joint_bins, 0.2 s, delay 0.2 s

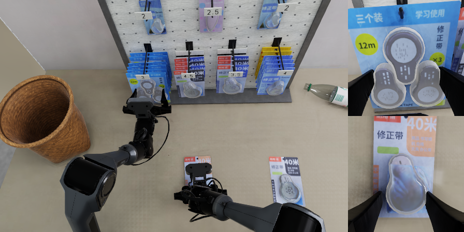R joints 68 115 -63 -22 36 76, 205 23 22, 29 4 -96, 11 -99 -1, 64. L joints -19 113 -51 -26 -55 17, 505 205 177, 100 3 -8, 2 -100 -1, 92. Camera 4 -2 927, 48 13 -87, 8 -99 -11

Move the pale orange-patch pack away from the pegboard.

128 128 128 127 128 129 57 128 128 128 128 128 128 131
